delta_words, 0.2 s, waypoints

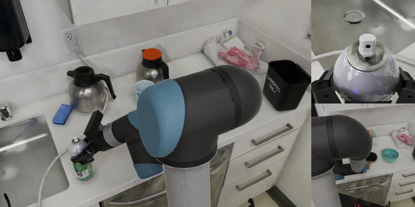R -257 782 645, -78 62 11, 15 1 99, 62. Camera 922, 0 66 75, 100 0 0

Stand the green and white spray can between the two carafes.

R up 17 tipaway 0 close 40
